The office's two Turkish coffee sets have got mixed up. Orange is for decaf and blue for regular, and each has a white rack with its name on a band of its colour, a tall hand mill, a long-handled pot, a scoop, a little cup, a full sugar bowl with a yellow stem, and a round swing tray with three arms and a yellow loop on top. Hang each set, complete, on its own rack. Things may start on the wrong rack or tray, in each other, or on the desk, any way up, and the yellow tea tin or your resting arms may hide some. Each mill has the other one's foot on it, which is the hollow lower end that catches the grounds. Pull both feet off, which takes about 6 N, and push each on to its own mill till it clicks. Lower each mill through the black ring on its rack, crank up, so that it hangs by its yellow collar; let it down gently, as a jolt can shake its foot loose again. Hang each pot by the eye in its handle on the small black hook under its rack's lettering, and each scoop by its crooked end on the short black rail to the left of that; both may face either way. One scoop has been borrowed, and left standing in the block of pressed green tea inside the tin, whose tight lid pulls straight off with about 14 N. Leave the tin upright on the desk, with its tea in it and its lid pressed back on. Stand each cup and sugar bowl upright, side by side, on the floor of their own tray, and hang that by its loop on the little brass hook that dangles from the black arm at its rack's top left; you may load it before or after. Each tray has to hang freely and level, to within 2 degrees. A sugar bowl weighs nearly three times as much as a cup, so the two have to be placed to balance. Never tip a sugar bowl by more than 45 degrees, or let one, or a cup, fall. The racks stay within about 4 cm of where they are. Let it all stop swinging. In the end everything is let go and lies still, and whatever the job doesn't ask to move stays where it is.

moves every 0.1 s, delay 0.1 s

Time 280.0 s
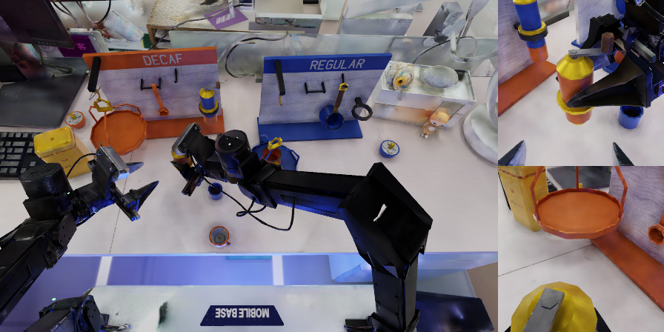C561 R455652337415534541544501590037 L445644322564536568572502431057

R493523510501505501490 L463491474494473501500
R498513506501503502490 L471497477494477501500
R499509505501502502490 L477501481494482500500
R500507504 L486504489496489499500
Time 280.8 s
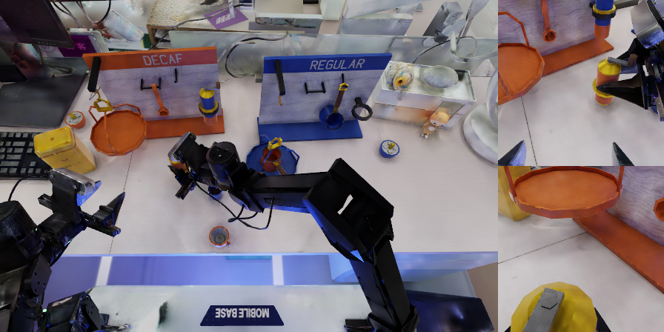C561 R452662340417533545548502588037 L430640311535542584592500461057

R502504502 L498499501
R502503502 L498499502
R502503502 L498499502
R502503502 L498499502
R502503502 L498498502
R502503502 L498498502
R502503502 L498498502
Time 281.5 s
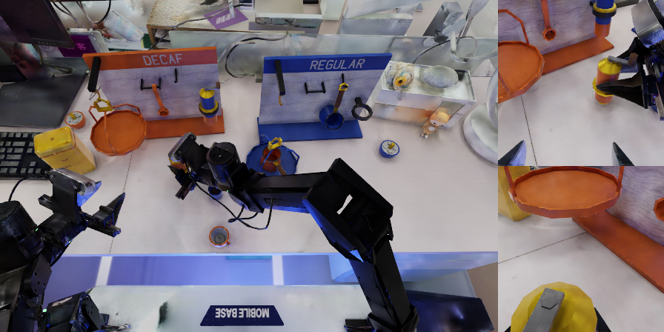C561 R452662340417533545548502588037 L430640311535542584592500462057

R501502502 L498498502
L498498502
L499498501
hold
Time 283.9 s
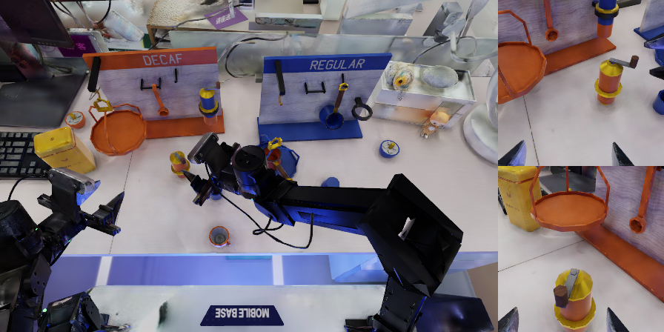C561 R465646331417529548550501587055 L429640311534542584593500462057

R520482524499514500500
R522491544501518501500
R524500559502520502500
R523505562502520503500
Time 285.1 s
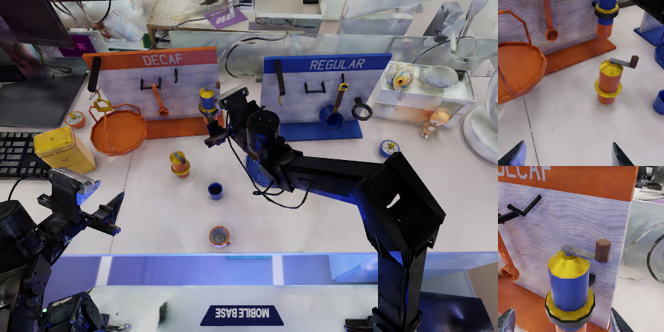C561 R480639366441516579580500560060 L429640311534542584593500462057

R501506500
R500507500
R500507500
R501507499
R501507499
R501507499
R501507499
R501507499
R501507499
R501507499
R501507499
R500506500
R500504500
R500502500
hold
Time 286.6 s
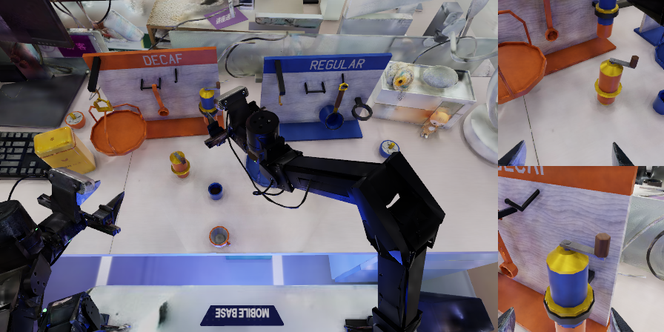C561 R480640366441517579580500560060 L429640311534542584593500462057

hold
R498502502
R496503505
R491506512
R487507518
R491506513
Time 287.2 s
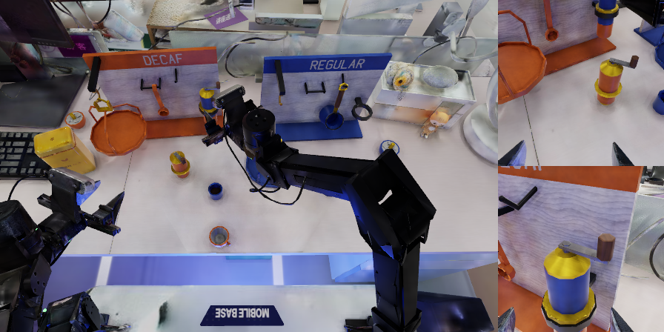C561 R477642369441517579580500560060 L429640311534542584593500462057

R493504511
R492501512
R491502513500500501500
R493503510
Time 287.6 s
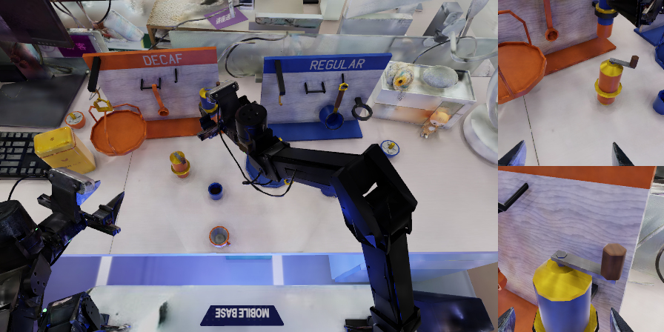C561 R474644374441517579580500559060 L429640311534542584593500462057

R494502508
R495501507
R495500506
R495501506
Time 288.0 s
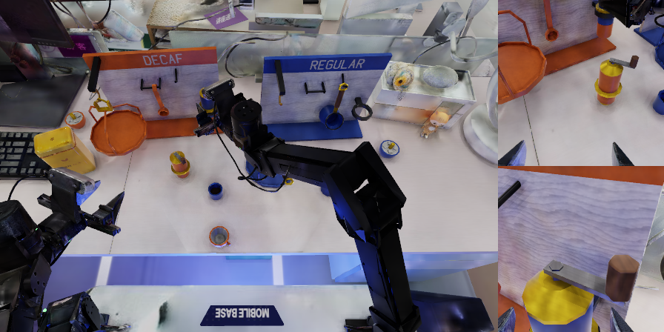C561 R472645377442517579581501559060 L429640311534542584593500462057

R497500504
R497500504
R497499504
R498499503
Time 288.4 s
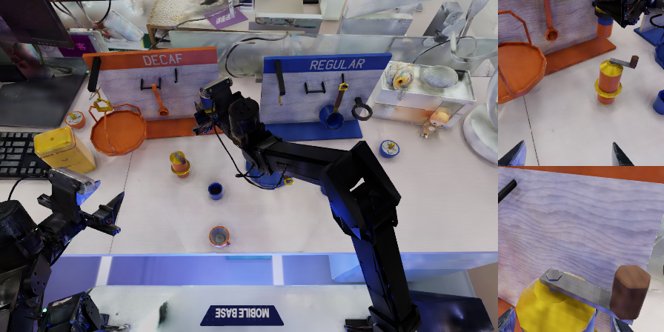C561 R471645379442517579581501559060 L429640311534542584593500462057

R499499502
R499499501500500500462
R499499501500500500462
R499499500500500500476
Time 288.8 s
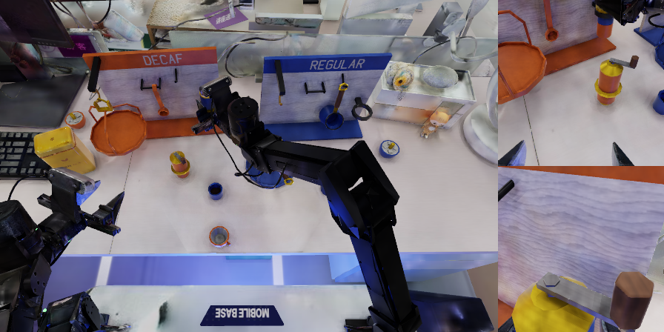C561 R470645379442518579581501559041 L429640311534542584593500462057

R499499500500500500487
R499499500500500500487
R499499500500500501487
hold
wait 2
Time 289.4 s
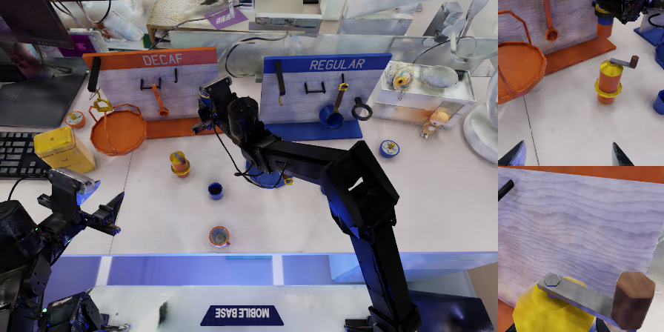C561 R470645379442518579581501559036 L429640312534542584593500462057

hold
R499497500 L502503500500502500500
R500495500501499500490 L505506500500505500500
R500489500502499501490 L514516498501513499500
R500483500 L521526497501520499500
R500478500 L528532496503526498500
R500473500 L531532496506529498500
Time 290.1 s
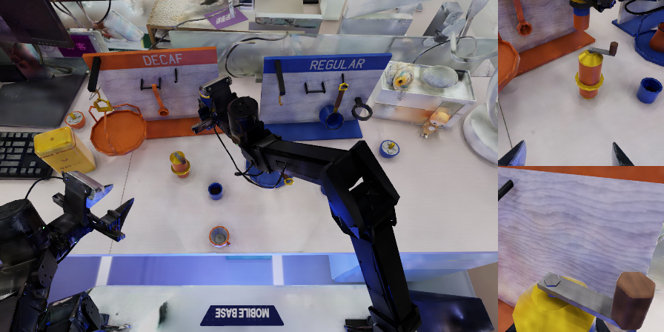C561 R470645379442520579581502559036 L436649311551542575583498444057

R499466501504500502490 L531530496508529497500
R499462501504500503490 L529527496510527496500
R500458500504500502490 L524521496510521495500
R500456499504500502490 L520515496509517496500
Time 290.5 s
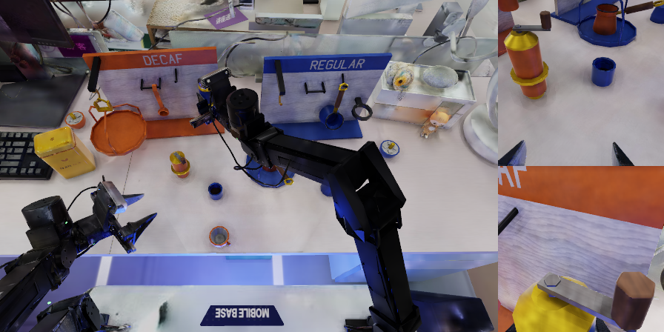C561 R470639379442519579581502559036 L446660310573536558563497423057

R500453499504500502490 L513507497507511497500
R499451499503499502490 L508503496504507498500
R500454495503499501490 L505501496502504498500
R501457490502498501490 L504501496500503498500
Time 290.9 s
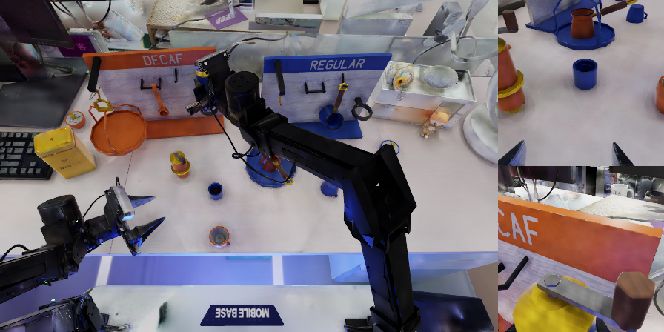C561 R470626380442519579581502559036 L449663310580530552554501416057

R501469473502494501490 L503500496
R501479459501491500490 L502500495
R500489443502487500490 L502500496
R499494434503484501490 L503500496
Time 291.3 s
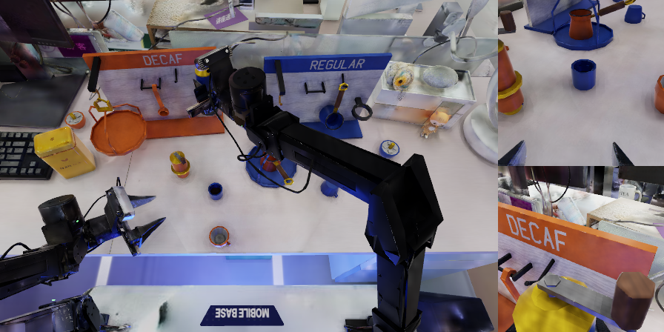C561 R472622369437522575577502564036 L450663310581529551553501415057

R498495430504482502490 L503500496
R497494431505481502490 L502500496
R494498433505480502490 L502500496
R492504434505478502490 L503500496
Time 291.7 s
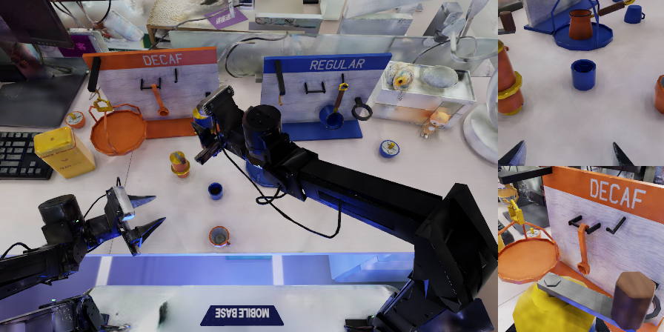C561 R472625342423524559561503579036 L450663310581529551553502415057

R486515439504475503490 L503500495
R481521445504472503490 L502500496
R474530458504470504490 L502500496
R469539468504469504490 L503501495
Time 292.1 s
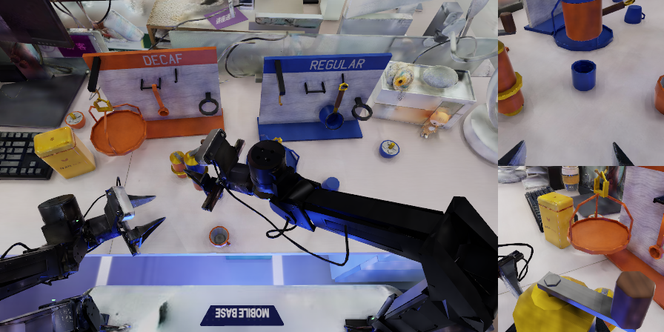C561 R467635321408523532534504594036 L450663310581529551553502415057

R471538481504473504490 L503501495
R474531490505477504490 L502501496
R482515497506485505490 L502501496
R491509498505491504490 L503500495
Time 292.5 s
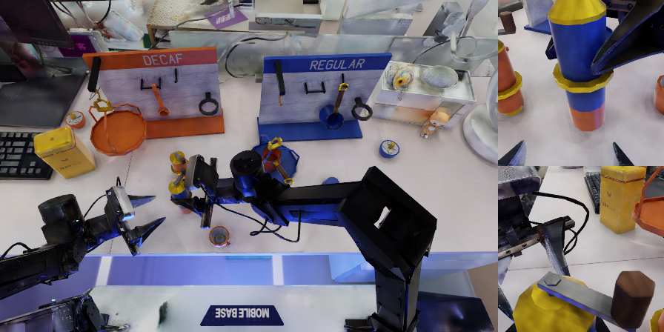C561 R457653314402522503504505600036 L450663310581529551553501415057

R496504499504496504490 L503500496
R498501498504497504490 L503500496
R499498499503498503490 L502501496
R499498498502498502490 L502501496
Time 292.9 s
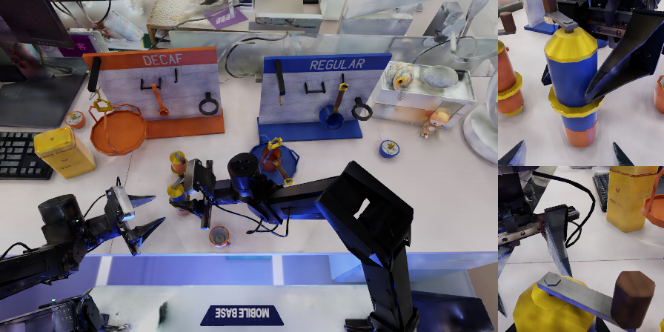C561 R456657314402520499500503600036 L450663310581529551553502415057

R500498498502498502490 L502500496
R500498499 L502500496
R500498499 L503500495
R500498499 L503500495
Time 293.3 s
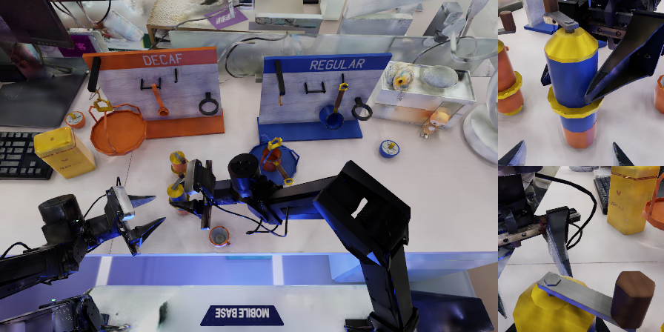C561 R455657314402518499499503600036 L450663310581529551553502415057

R500498499 L503500495
R500498499 L502501495
R500498499 L502501495
R500498499 L503501495
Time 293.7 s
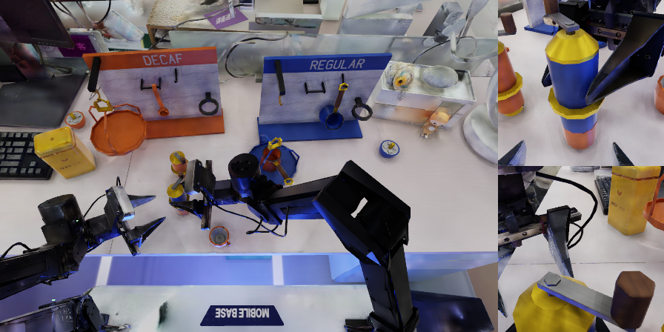C561 R455657314402518498499502600036 L450663310581529551553502415057

R500498499 L503501495
L503501495
L502501496
L502501496
L503501495
L503500495
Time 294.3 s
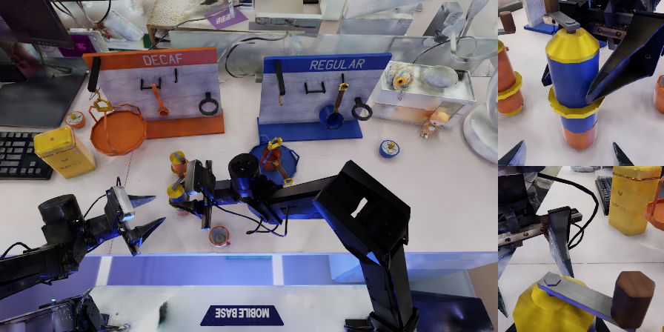C561 R455657314402518498498502600036 L450663310581529551553502415057

L502500496
L502501496
L503501495
L503500495
L502500496
L502501495
L503501495
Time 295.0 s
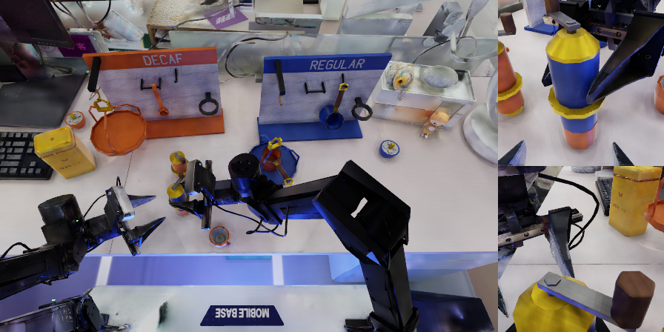C561 R455657313402518498498502600036 L450663310581529551553502415057

L503501495
L503501495
L502501496
L502501496
L503501495
L503500495
L502500496
L502500496
L503501495
L504502496
L505504497
L507510499
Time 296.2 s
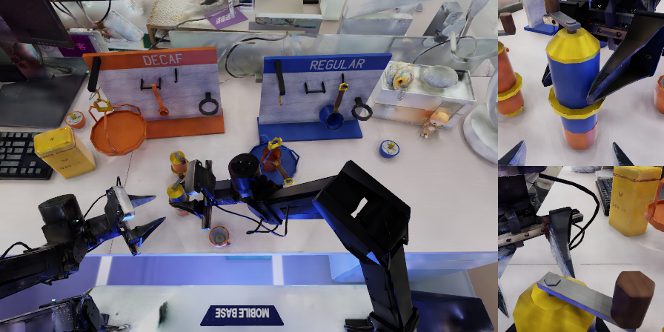C561 R455657313402518498498502600036 L450663310581529551553502415057

L509514500
L510517503
L511517506
L513514507
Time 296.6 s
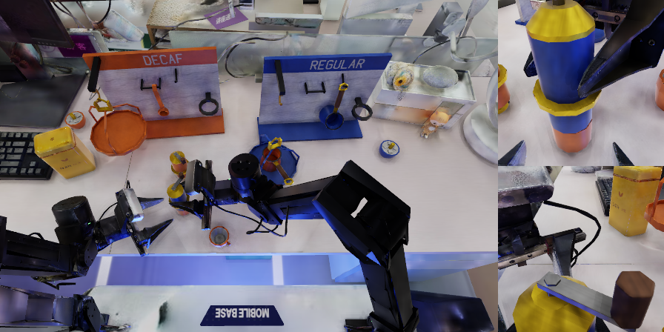C561 R455657313402518498498502600036 L454669311582529549551500414057

L512509507
L510506506
L506503503
L505502502
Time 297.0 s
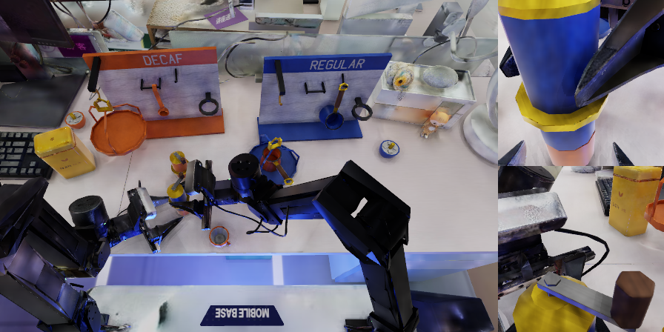C561 R455657313402518498498502600036 L458673314582528550551501414057

L506503501
L506504501
L506504501
L504503501
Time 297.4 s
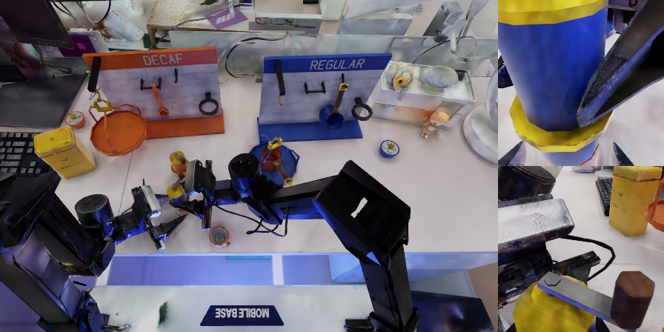C561 R455657313402518498498502600036 L460673315582528550552502414057

L504503500
L504503500
L503502499
L501502498
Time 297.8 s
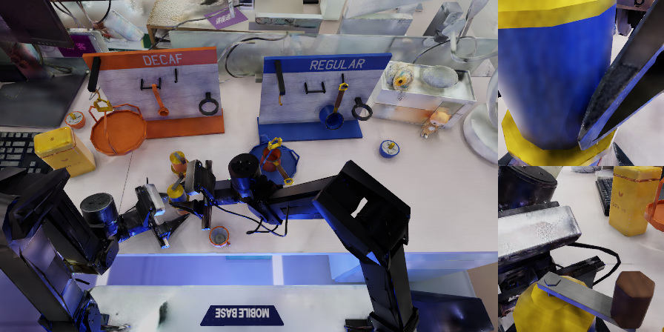C561 R455657313402518498498502600036 L462674317582528550552502415057

L500502497499500499465
L500502497499500499465
L500501496499500499477
L500501497499499500487
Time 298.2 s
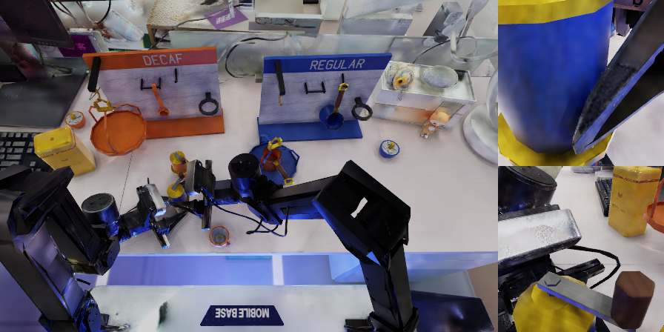C561 R455657314402518498498501600036 L462674316582527550552501414036

L500501497499500500487
L499502498499500500487
L500502497
L500502497
L500501497
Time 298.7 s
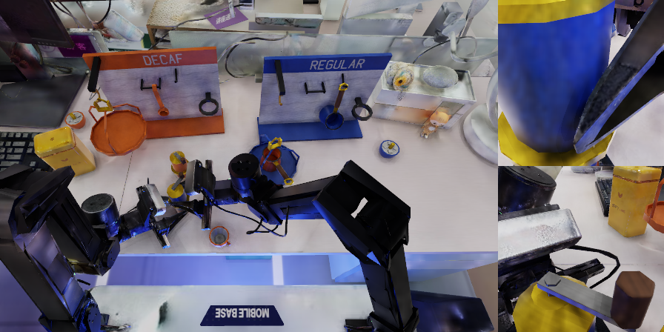C561 R455657314402518498498501600036 L462674317582527550552501414036

L500501497
L500502497
L500502497
L500501497
L500501497
L500502497
L500502497
L500501497
L500501497
L500501497
L499501497
L499502497
L500501497
L500501497
L500501497
L500501497
L500501497
L500501497
L500501497
L500501497
L500501497
L499501497
L499501498
R500499501
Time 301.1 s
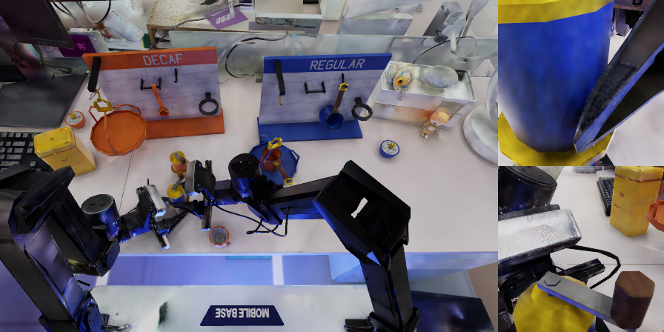C561 R456657313402518497498502600036 L462674316582527550552501414036

R500499502 L500500499
R500497502
R500494502 L500499499
R500491501
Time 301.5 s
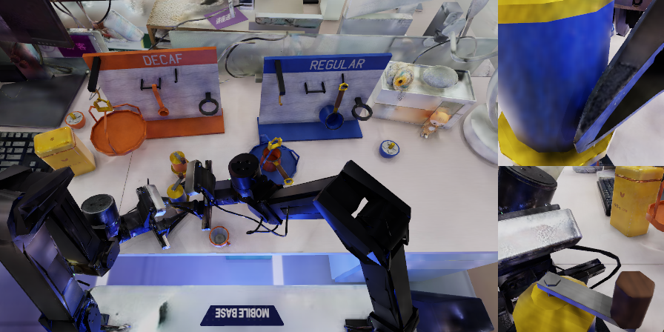C561 R456657313402518497498502600036 L462674316582527550552501414036

R500489502
R499486502 L499503500
R499483502 L498503500
R499482502 L497504501498498501490
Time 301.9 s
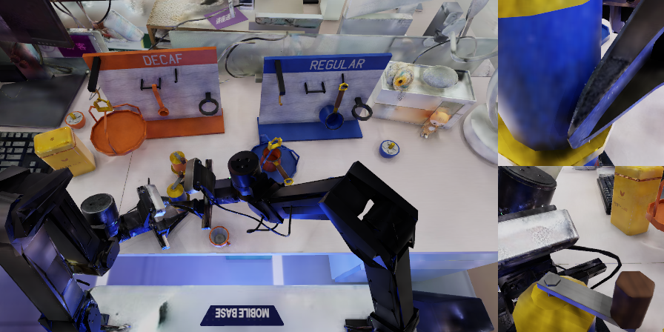C561 R456655313402520497498503600036 L463673316583526549550502413036

R499484502 L497504500498498501490
R500492503
R500494503
R500493503
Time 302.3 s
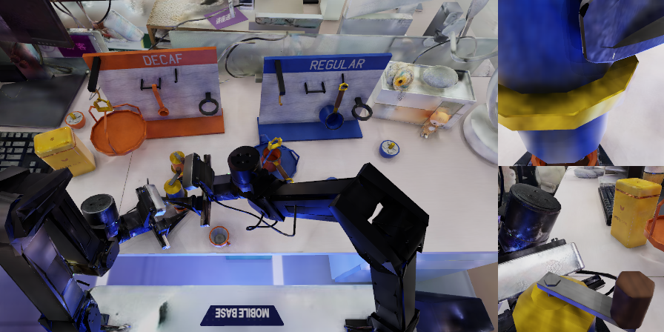C561 R456650313402518496497502600036 L462674316582528550552501415036

R500494503
R500495504
R499497504
R499498504
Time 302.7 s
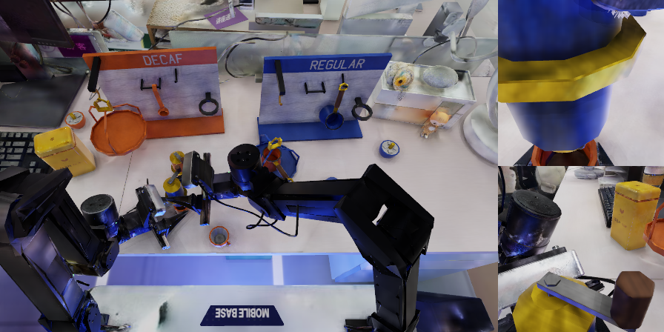C561 R455648313402518496497502600036 L462674316582528550552500415036

R500499503
R500499503
R500499503
R500499503
R500499503
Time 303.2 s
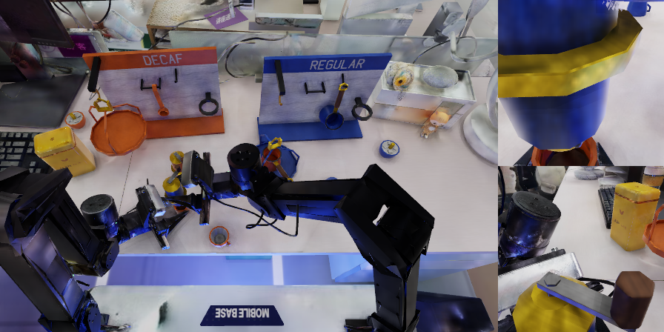C561 R455647313402518497497502600036 L462674316582528550552500415036

R500499503
R500500503
R500500503
R500500502
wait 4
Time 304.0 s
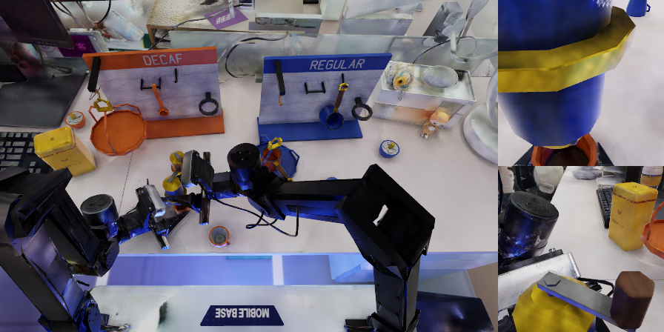C561 R455647313402518497498502600036 L462674316582528550552500415036

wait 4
L500501500
L500501500500500500514
L500502500
L500501501500500500514
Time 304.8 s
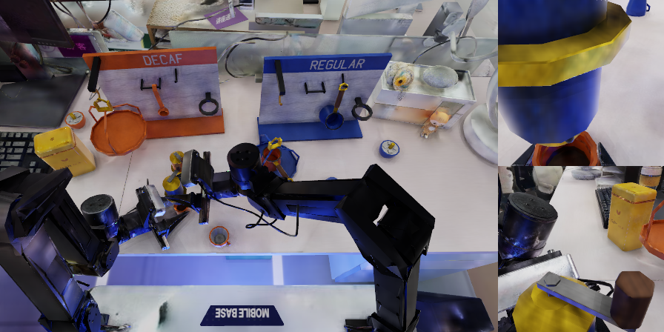C561 R455647314402518498498502600036 L462674316582528550552500415042

L500501501500500500506
R502501502500502500490 L500500500500500500508
R504501502500504500490 L500500500500500500506
R512503507500512500490 L496496498
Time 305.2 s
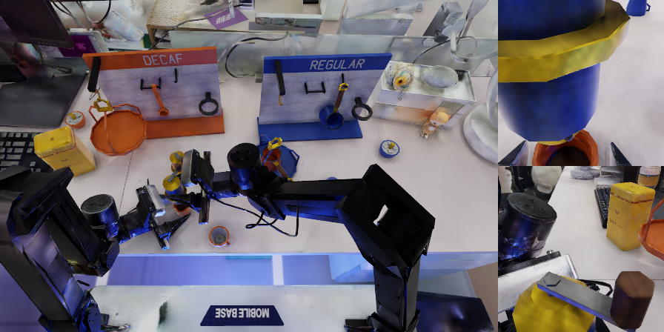C561 R456648314402518499499501600036 L462674316582528550552500414055

R518503510500519501490 L493492496
R523503516500526502490 L489488492
R526502518500529503490 L486486489
R528502520500531503490 L484485488
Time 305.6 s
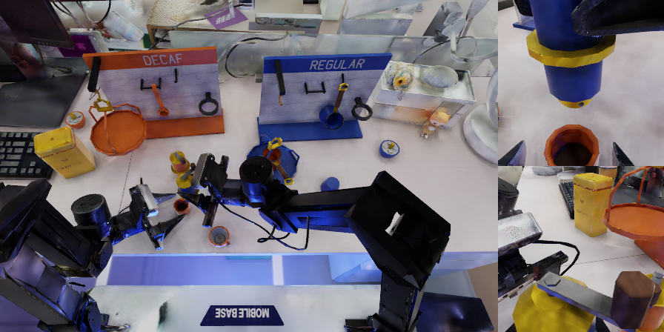C561 R463650318405519524524501597036 L459669314582527551553501415057

R529501521500531503490 L484486487
R526501518500528502490 L486489487
R523500515500524502490 L488490488
R515499510500516502490 L492493491
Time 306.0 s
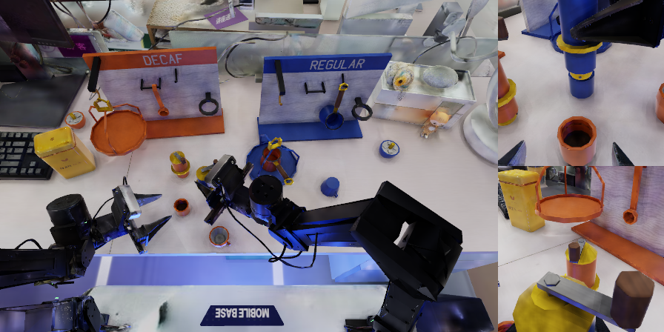C561 R473652325420519557558501582036 L452663311582527551553501415057

R509499506501510502490 L496496493
R504499502501504502490 L499499496
hold
hold
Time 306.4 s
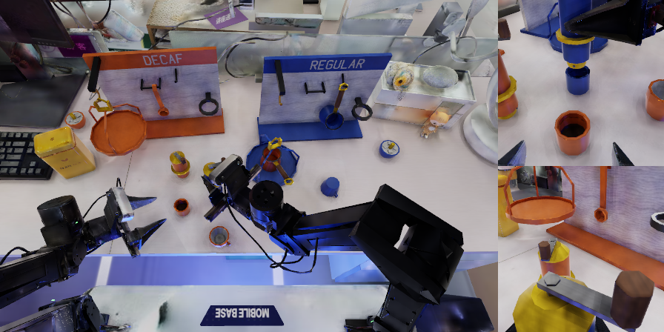C561 R476651327427518566567500575036 L451662308582528550552500415057

hold
hold
hold
hold
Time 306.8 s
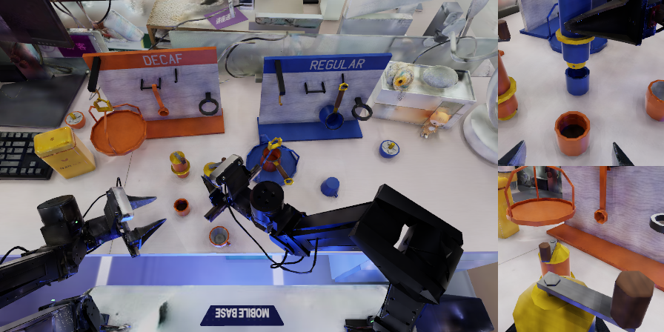C561 R476651327426517566567501575036 L451661309582528550552500415057

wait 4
R500501500
R500503500
R500504500
R500505500
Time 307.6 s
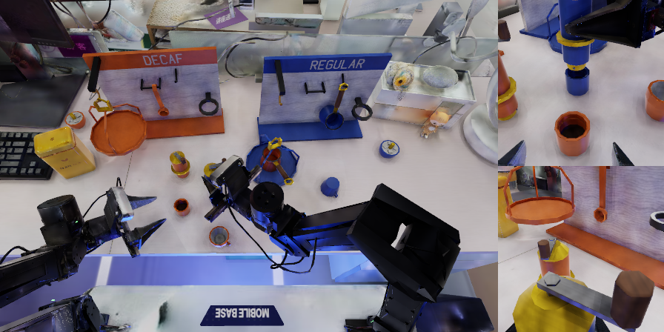C561 R476652327427517566567501574036 L451661309582528550552500415057

R501505500
R501505500
R500505500
R500508500499500499490
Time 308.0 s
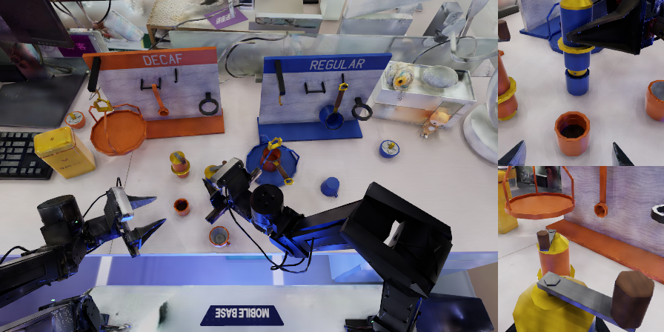C561 R476654327427517566567501574036 L451661309582528550552500415057

R501510500498500498490
R502515499497500497490
R503522498496500495490
R505529497494500493490
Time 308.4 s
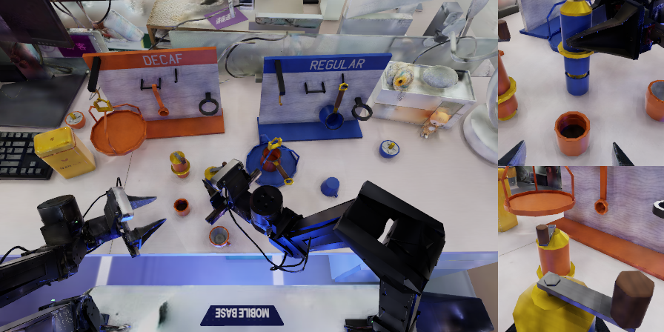C561 R476656327427518566567501574036 L451661309582528550552500415057

R505530496493500492490
R506534496492499490490
R506538495491499489490
R506534495492499490490
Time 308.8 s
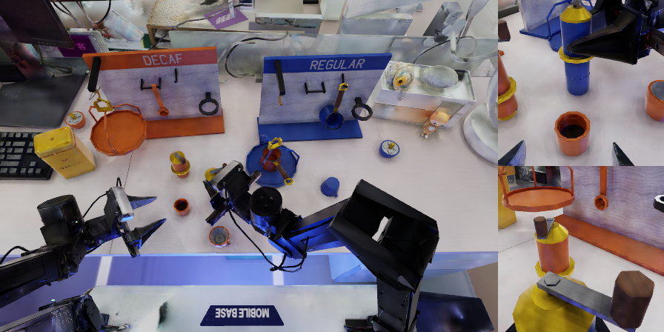C561 R476657327427517566567501574036 L451661309582528550552500415057

R506529495493500491490
R504517497496500494490
R502505499498500498490
R502497499499500499490
R501488499500500500490
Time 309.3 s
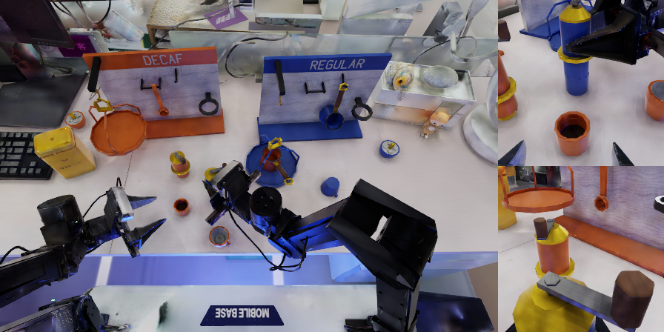C561 R476657327427517566567501574036 L451661309582528550552500415057

R500483500
R500479500
R500485501
R500490500
